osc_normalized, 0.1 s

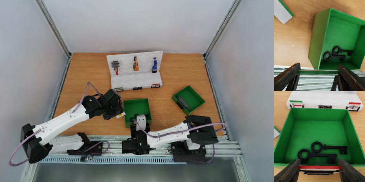R 123 -10 121, 86 10 -50, 13 -99 2, 55. L 167 107 162, 27 -32 -91, 29 -87 39, 55. Camera -156 5 951, 50 0 -86, 0 -100 1

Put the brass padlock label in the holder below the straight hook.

[0.000, 0.000, -0.014, -0.003, -0.001, 0.003, 0.68, 0.000, 0.000, 0.000, 0.000, 0.000, 0.000, 0.70]
